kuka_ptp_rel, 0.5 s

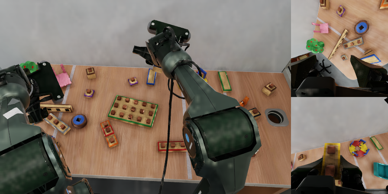R joints 19 94 -74 -17 42 43, 416 -47 177, 60 2 -80, -18 -97 -15, 31. L joints 32 77 -51 -1 41 91, 268 327 144, 40 25 -88, -74 -47 -47, 99. Camera -112 -31 712, 58 3 -81, 6 -100 0

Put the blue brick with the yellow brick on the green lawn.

R: PTP_REL {A1 13.55, A2 -3.33, A3 6.79, A4 -9.39, A5 1.02, A6 20.46}
R: GRIP(0.0)
L: PTP_REL {A1 -0.05, A2 0.01, A3 -0.02, A4 0.11, A5 0.00, A6 0.00}
L: GRIP(99.8)
